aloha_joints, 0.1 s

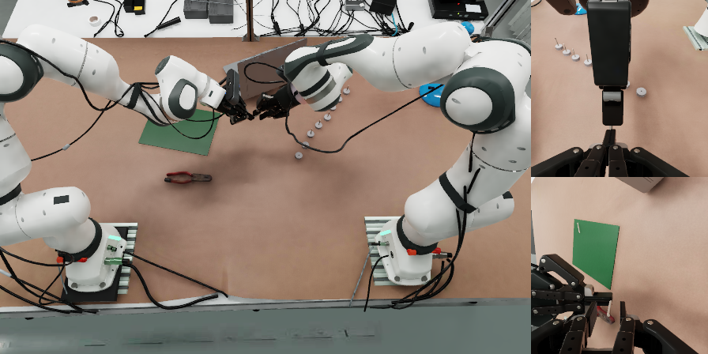R joints 8 16 38 -127 75 157 -25, 415 -34 182, 1 71 -70, -1 -70 -71, 32. L joints 15 39 -62 -128 -17 175 73, 418 -2 163, -2 -71 -71, -100 2 1, 2. Camera -222 -25 1076, 40 -3 -91, -3 -100 2
[0.266, 0.680, -1.088, -2.229, -0.296, 3.051, 1.268, 0.03, 0.146, 0.286, 0.667, -2.222, 1.315, 2.735, -0.429, 0.36]

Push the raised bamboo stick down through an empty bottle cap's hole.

[0.266, 0.680, -1.088, -2.229, -0.296, 3.051, 1.268, 0.00, 0.145, 0.279, 0.667, -2.231, 1.315, 2.733, -0.427, 0.37]
